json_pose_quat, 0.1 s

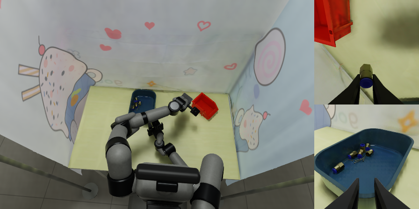R 412 104 76, 82 54 -18, 55 -84 0, 20. L 515 -105 118, 35 -15 -92, -74 56 -37, 16. Camera -100 34 1182, 49 2 -87, 8 -100 2
{"right": {"position": [0.412, 0.104, 0.076], "rotation": [0.182, -0.736, -0.220, -0.613], "gripper": 0.020}, "left": {"position": [0.515, -0.105, 0.118], "rotation": [0.123, -0.442, 0.876, -0.150], "gripper": 0.016}}

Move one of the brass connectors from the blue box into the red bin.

{"right": {"position": [0.407, 0.104, 0.067], "rotation": [0.180, -0.745, -0.225, -0.602]}, "left": {"position": [0.515, -0.177, 0.122], "rotation": [0.155, -0.377, 0.891, -0.198], "gripper": 0.000}}
